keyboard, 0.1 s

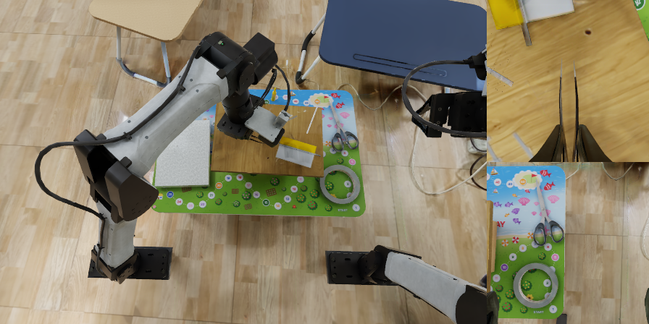R 360 407 218, -2 89 46, 100 2 1, 98. L 4 557 255, 18 98 -10, -49 0 -87, 12. Camera 715, -1 95 31, 100 1 0

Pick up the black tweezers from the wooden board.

L> f6 x1
